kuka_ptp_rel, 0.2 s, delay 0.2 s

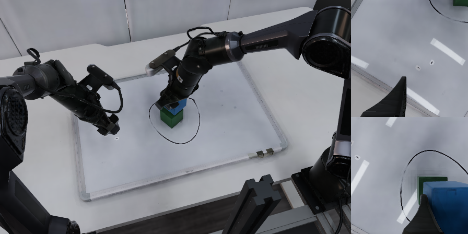R joints 46 110 -71 -15 37 27, 317 -22 121, 28 16 -95, 49 -87 0, 49. L joints -12 95 -50 -24 38 63, 302 182 132, 16 -29 -94, -85 -53 2, 98. Camera -193 132 774, 56 -17 -81, -30 -96 0

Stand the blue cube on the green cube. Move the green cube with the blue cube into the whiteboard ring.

R: PTP_REL {A1 -0.11, A2 0.70, A3 0.40, A4 -0.48, A5 -1.27, A6 0.48}
R: GRIP(37.2)
L: GRIP(99.0)
